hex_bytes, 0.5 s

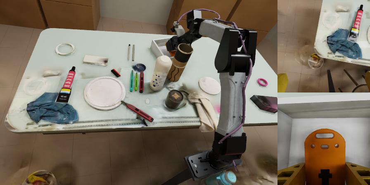R 259 553 740, -32 85 43, 90 12 43, 45. L -337 286 243, -16 86 48, 95 1 30, 94. Camera 609, 11 79 60, 99 -13 0

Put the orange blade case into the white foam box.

7788158BF8027FF7FF921800800800800800800000
